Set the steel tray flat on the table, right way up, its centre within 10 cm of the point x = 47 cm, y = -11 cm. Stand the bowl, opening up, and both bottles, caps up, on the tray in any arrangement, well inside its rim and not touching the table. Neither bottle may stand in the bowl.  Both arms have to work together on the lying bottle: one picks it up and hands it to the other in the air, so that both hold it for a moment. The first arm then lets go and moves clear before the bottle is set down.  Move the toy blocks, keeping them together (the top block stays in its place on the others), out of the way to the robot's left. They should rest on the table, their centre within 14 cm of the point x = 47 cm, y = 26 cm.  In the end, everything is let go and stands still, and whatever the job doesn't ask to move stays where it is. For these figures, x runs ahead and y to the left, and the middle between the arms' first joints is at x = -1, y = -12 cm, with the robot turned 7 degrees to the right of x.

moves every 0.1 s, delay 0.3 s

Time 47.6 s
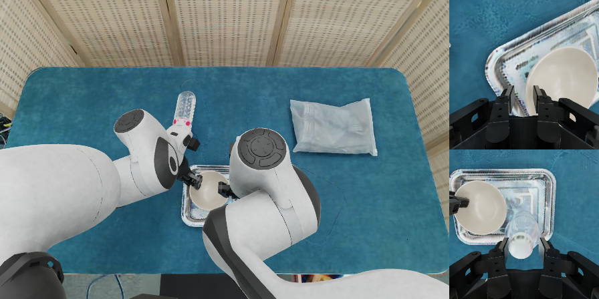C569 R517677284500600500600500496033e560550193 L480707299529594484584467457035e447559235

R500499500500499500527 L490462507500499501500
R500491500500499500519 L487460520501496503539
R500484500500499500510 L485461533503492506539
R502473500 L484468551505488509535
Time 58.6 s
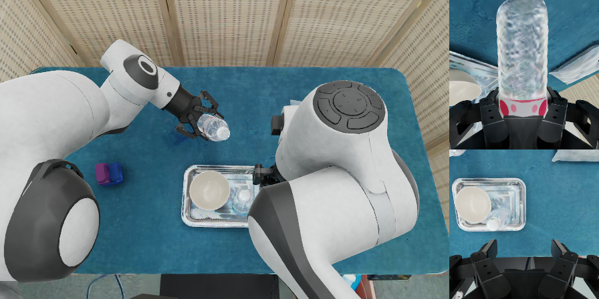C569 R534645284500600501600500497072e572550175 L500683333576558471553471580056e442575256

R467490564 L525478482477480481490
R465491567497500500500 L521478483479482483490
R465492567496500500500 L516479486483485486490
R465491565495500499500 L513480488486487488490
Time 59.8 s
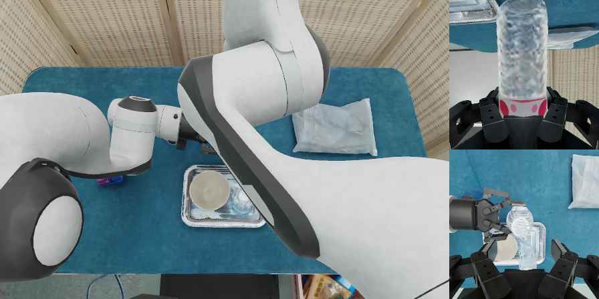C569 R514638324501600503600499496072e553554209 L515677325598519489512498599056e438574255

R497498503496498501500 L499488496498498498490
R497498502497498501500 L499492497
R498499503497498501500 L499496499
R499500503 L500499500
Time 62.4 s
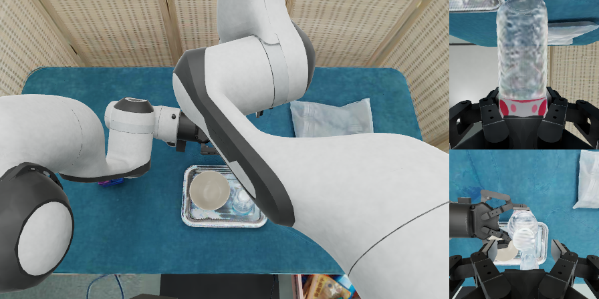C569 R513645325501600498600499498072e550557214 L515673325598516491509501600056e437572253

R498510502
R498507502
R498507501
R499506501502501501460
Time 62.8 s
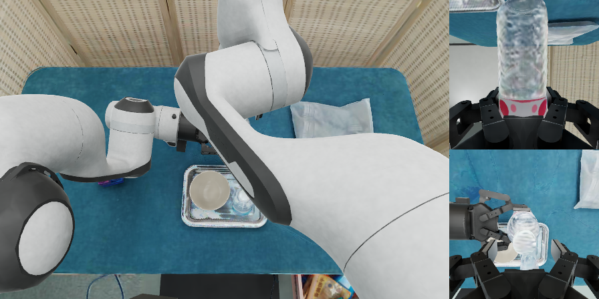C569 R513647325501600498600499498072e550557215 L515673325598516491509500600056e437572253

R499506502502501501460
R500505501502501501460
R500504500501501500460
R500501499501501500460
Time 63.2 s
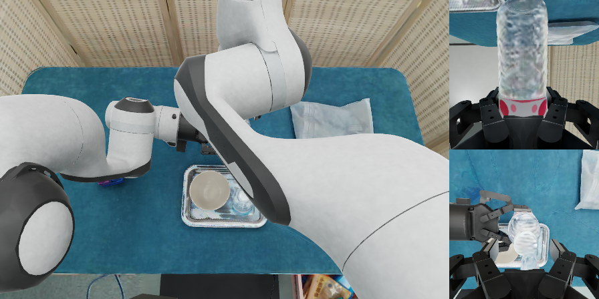C569 R513647325501600499600499498060e550557215 L515673325598516491509500600056e437572253

R500499499500501500460
R500498499500501500467
R499498499500500500470
R499498499500500500470
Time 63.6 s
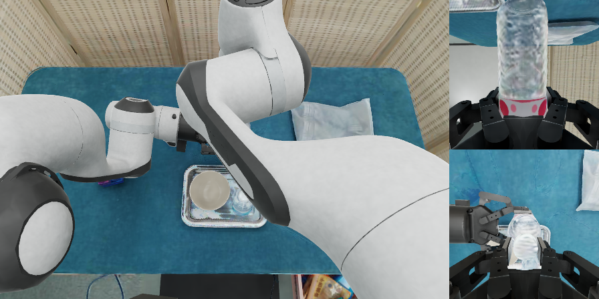C569 R513649325500600500600500497030e550557215 L515673325598516491509501600056e437572253

R499498499500500500470
R499498499
R499498499
R499498499
R499498499
R499498499
R499498499
R500498499
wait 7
L500501499500500500529
L500501499500500500529
L499501499500500500529
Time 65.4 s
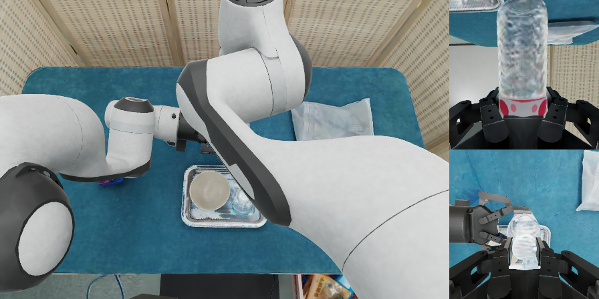C569 R513648325500600500600500497030e550557214 L515673325598516491509500600056e437572253

R502501499 L498501500500500500521
R504504500 L490500501500500500512
R505506501 L482498502
R504506502 L473496502
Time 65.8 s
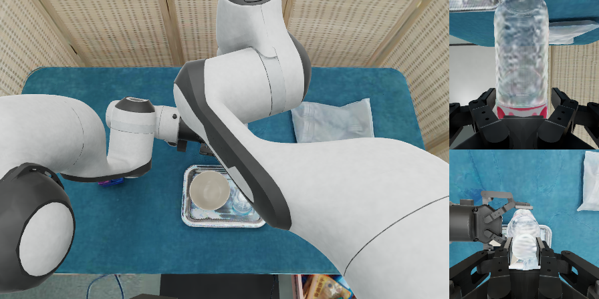C569 R511647325499600500600501498030e550557214 L516673324598516490510500600082e438572253

R503504503 L467493501
R502503503 L454488501
R500502504 L444485502
R502503497 L432481504
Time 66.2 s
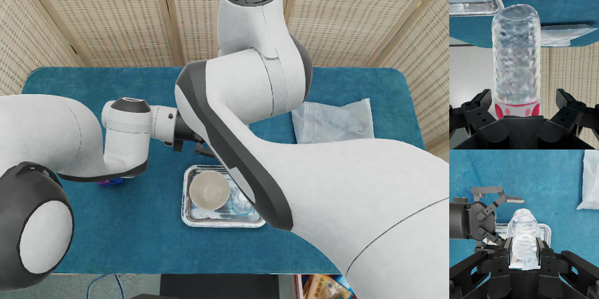C569 R513648324500600500600500497030e550557214 L511674326598517492508501600085e436572253

R505504490 L424480505
R508506481 L426480505
R511505474 L432481504
R515504465 L446484502
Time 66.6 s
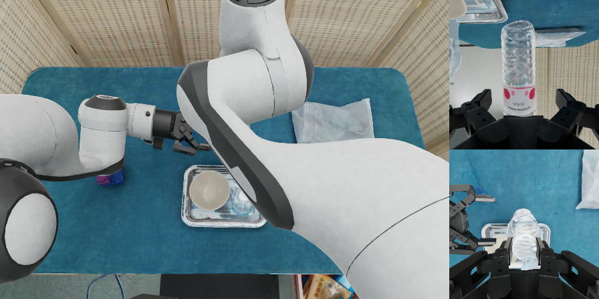C569 R513649324500600499600500497030e551556213 L493671327598517492508499600085e431572252

R519503457 L458486501
R520507452503500500490 L469489501498502500500
R520512449503500500490 L475491500498502500500
R516518457504500500490 L483493499498502500500
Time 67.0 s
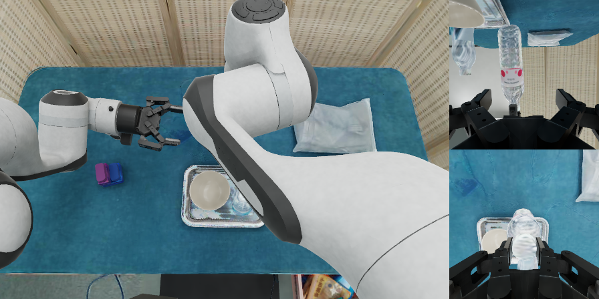C569 R516652316500600497600500497030e553554209 L474668329598517493507498600085e425572251

R511523465504500500490 L489494498497503499500
R505521476503500500490 L493495498497503499500
R501518485503499500490 L495496498497503499500
R499512492503499500490 L494497499498502500500
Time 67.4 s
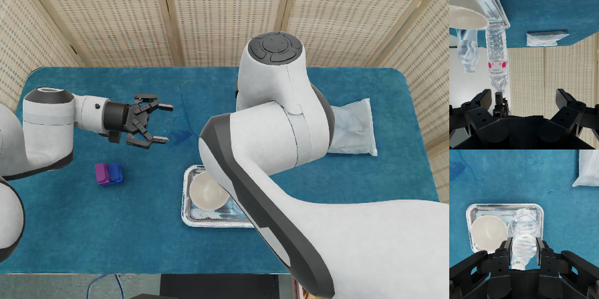C569 R521657304500600497600500497030e557552201 L470666329598517493507498600085e424572250

R498508496503499500490 L494497499498502500500
R498503498503500500490 L495498499
R498500499503500500490 L496498500
R498499500
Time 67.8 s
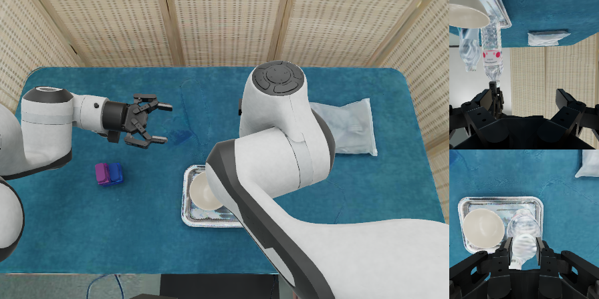C569 R522663300500600497600500497030e558551199 L469666329598517492508499600085e423572250

R498499500
R498498499 L502502501
R498498499 L502501500
R499498499
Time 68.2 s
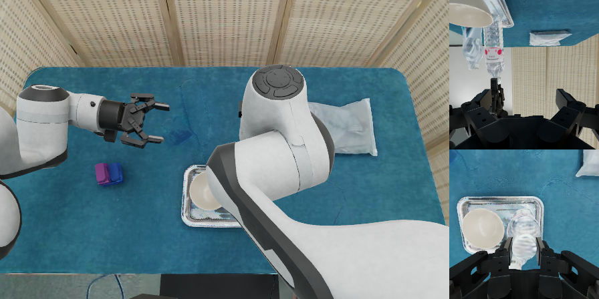C569 R522664300500600498600500496030e558551199 L468665329598517491509500600085e423572250

hold
hold
hold
hold
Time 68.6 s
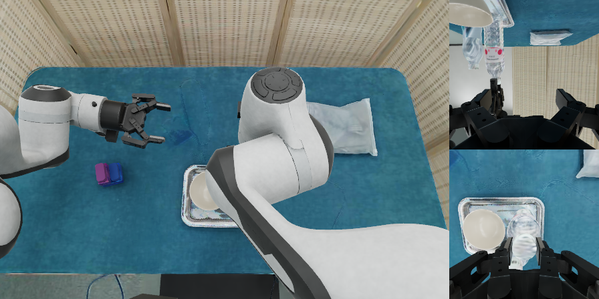C569 R521664300500600500600500497030e558551198 L468665329598516491509500600085e422572251

hold
hold
R500500501500500500514
hold
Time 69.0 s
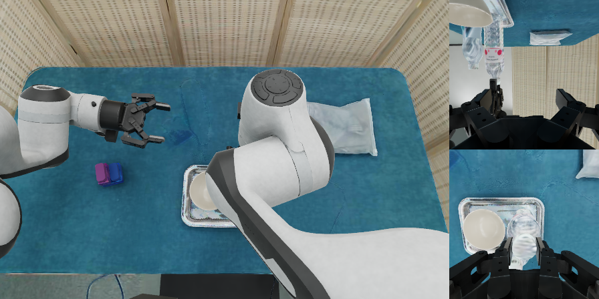C569 R521663300500600500600500497030e559551198 L468665329598516491509500600085e422572251

R500500501500500500505
hold
R500499501500500500531
R500499501500500500538
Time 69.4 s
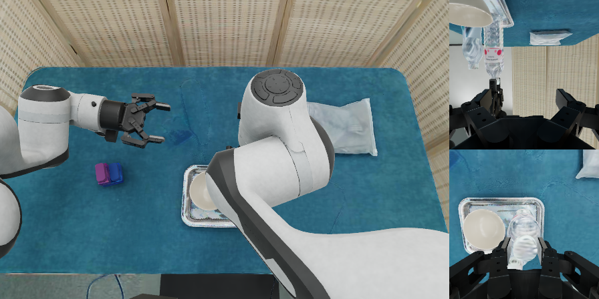C569 R521663300500600500600500497041e559551198 L468665329598516491509500600085e422572251

R500499501500500500535
R500499501500500500526
R500493501500500500518
R500486500500500500509
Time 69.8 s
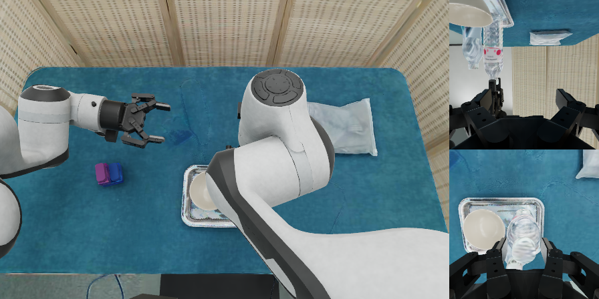C569 R521663300500600500600500497054e559551198 L468665329598516491509500600085e422572251

R501477499
R502470497
R510465486
R517463476
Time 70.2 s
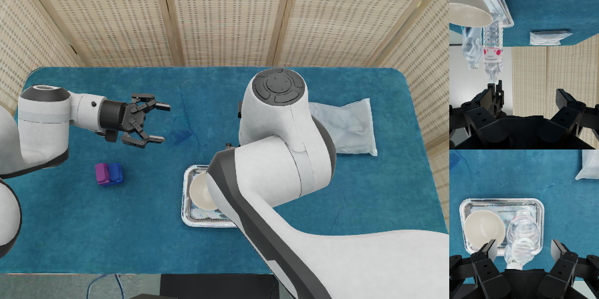C569 R522661300500600501600500497072e560550196 L468665329598516491509500600085e422572251

R525469466
R530475458
R529484457
R525490460
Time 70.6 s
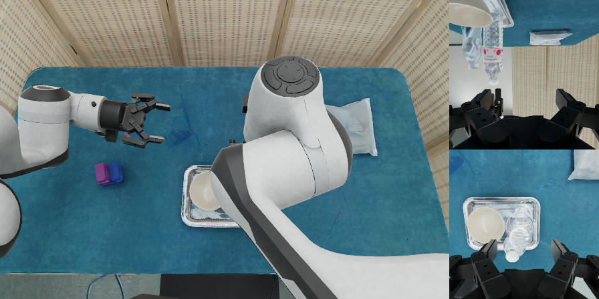C569 R525651297500600502600500496072e563550189 L468665329598516491509500600085e422572251

R520494466
R516496471
R511498479
R507499486
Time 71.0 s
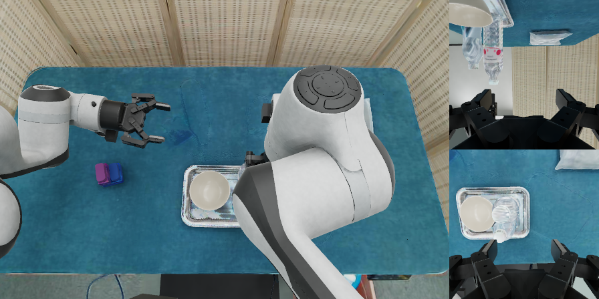C569 R532646288501600502600499495072e569550178 L468665329598516491509500600085e422572250

R504501491498498500500
R503501493498498500500
R503502494497498500500
R502501494498498500500
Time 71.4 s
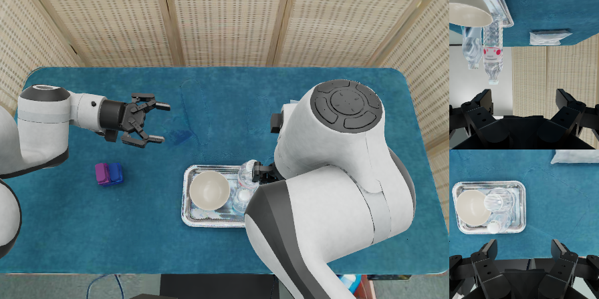C569 R535645284500600502600500495072e571550173 L468665329598516491509500600085e422572250

R502501496
R501500497
R501500498
hold
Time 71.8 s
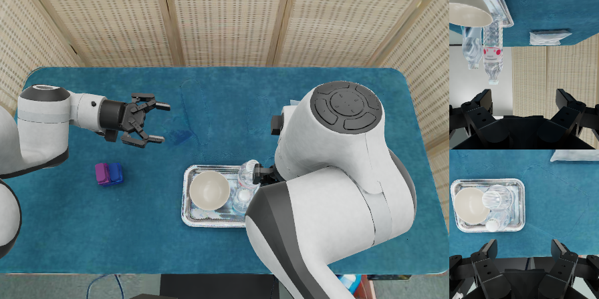C569 R535646283501600501600499496072e571550173 L468665329598516491509500600085e422572250

hold
hold
R498500500
R498500500
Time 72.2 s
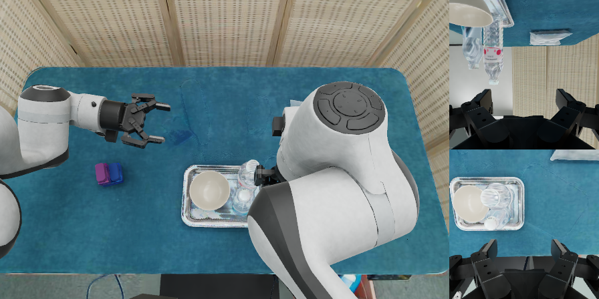C569 R536646283501600501600499497072e571550172 L468665329598516491509500600085e422572250

R498500500
R498500500
hold
hold
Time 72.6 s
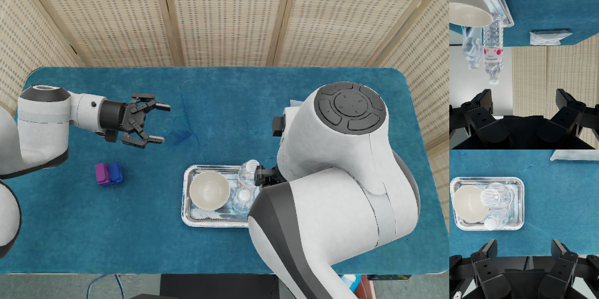C569 R536646283501600501600499497072e571550172 L468665329598516491509500600085e422572250

hold
hold
hold
hold
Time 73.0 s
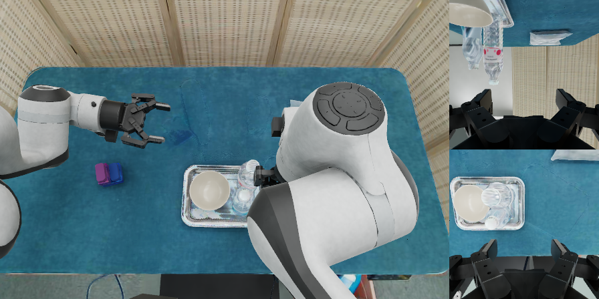C569 R535646282501600501600499497072e572550172 L468665329598516491509500600085e422572250

hold
hold
hold
hold
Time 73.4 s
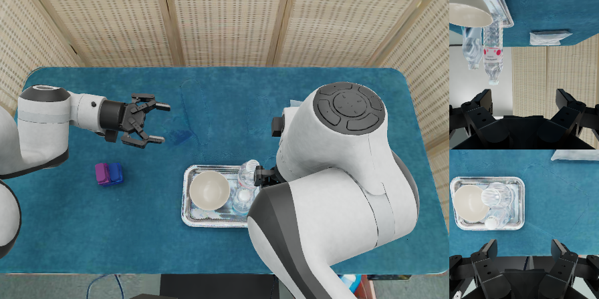C569 R535646282501600500600499497072e572550172 L468665329598517491509500600085e422572250

done
